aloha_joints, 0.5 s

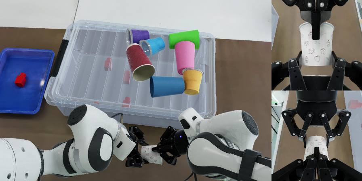R joints 59 -26 -17 -159 50 154 -88, 296 -52 141, 1 64 -77, 100 -1 0, 0. L joints -63 -9 7 -148 -61 157 91, 295 -19 90, -2 -57 -82, -100 2 1, 58. Camera -2 0 1033, 51 3 -86, 7 -100 0
[-1.103, -0.158, 0.115, -2.584, -1.060, 2.738, 1.594, 0.67, 1.030, -0.462, -0.294, -2.767, 0.876, 2.688, -1.540, 0.01]

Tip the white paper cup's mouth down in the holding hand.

[-1.104, -0.164, 0.117, -2.587, -1.064, 2.738, 1.599, 0.21, 1.041, -0.468, -0.385, -2.846, 0.959, 2.714, -1.724, 0.00]
